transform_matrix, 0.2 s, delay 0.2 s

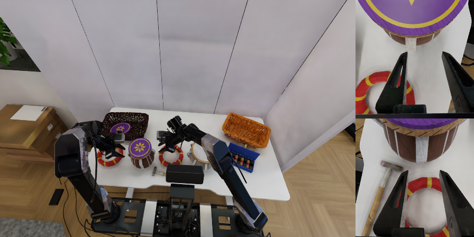R 312 117 149, -12 72 -69, 99 16 0, 39. L 259 309 172, 11 -56 -82, -97 -22 2, 43. Camera -130 13 928, 65 2 -76, 6 -100 2
right matrix: -0.112 0.987 -0.116 0.312 0.678 0.161 0.717 0.117 0.726 0.001 -0.687 0.149; gripper: 0.039
left matrix: 0.193 -0.975 0.111 0.259 -0.798 -0.222 -0.561 0.309 0.571 0.020 -0.821 0.172; gripper: 0.043

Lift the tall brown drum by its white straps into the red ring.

right matrix: -0.111 0.987 -0.115 0.312 0.679 0.160 0.717 0.117 0.726 0.001 -0.688 0.149; gripper: 0.040
left matrix: 0.136 -0.984 0.112 0.272 -0.754 -0.176 -0.632 0.330 0.642 0.001 -0.766 0.155; gripper: 0.042
